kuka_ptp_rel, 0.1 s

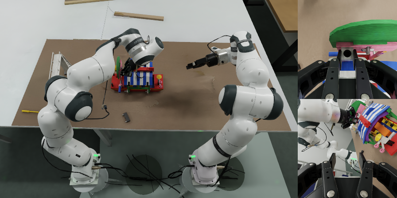R joints 19 8 -38 -117 67 68 -66, 469 -255 278, -23 96 -18, 42 -7 -90, 52. L joints -27 16 -19 -95 32 82 -138, 475 144 196, 1 63 -78, 100 -1 0, 23. Camera -189 -7 1126, 46 -1 -89, 0 -100 2

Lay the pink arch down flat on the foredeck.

R: GRIP(51.8)
L: PTP_REL {A1 0.40, A2 -0.63, A3 0.07, A4 -0.69, A5 -0.40, A6 0.74, A7 0.29}
L: GRIP(0.0)
